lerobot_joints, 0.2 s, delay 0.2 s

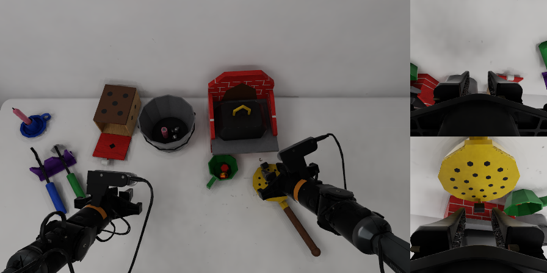R joints 16 100 -45 -74 -7 66, 388 -163 82, 58 28 -77, -43 90 0, 34. L joints -16 94 -33 -4 -3 -9, 338 195 76, 59 -15 -80, 12 99 -10, 31. Camera 143 -3 776, 44 0 -90, 0 -100 0
{"right_j1.pos": 15.9, "right_j2.pos": 100.4, "right_j3.pos": -45.0, "right_j4.pos": -73.6, "right_j5.pos": -6.8, "right_j6.pos": 65.7, "right_grip.pos": 34, "left_j1.pos": -15.5, "left_j2.pos": 93.9, "left_j3.pos": -33.5, "left_j4.pos": -3.8, "left_j5.pos": -3.4, "left_j6.pos": -8.9, "left_grip.pos": 31}

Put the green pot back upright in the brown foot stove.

{"right_j1.pos": 15.9, "right_j2.pos": 100.4, "right_j3.pos": -45.0, "right_j4.pos": -73.6, "right_j5.pos": -6.8, "right_j6.pos": 65.8, "right_grip.pos": 34, "left_j1.pos": -26.3, "left_j2.pos": 100.5, "left_j3.pos": -31.9, "left_j4.pos": -2.8, "left_j5.pos": -21.6, "left_j6.pos": -7.2, "left_grip.pos": 31}
